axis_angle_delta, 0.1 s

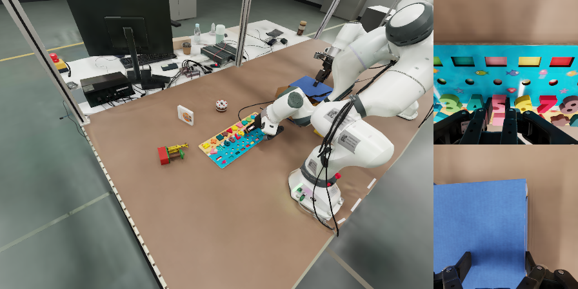R 366 -86 117, -1 22 -97, 4 -97 -22, 80. L 393 493 21, 50 2 -87, -6 100 -1, 22. Camera -58 1153 752, 48 -46 -75, -63 -77 8

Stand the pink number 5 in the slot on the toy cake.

right position: -0.1 0.0 -0.5; rotation: 0.08 0.77 0.63 0.2; gripper: 8.0
left position: -0.1 0.1 0.7; rotation: 0.81 0.57 0.14 0.4; gripper: 0.0
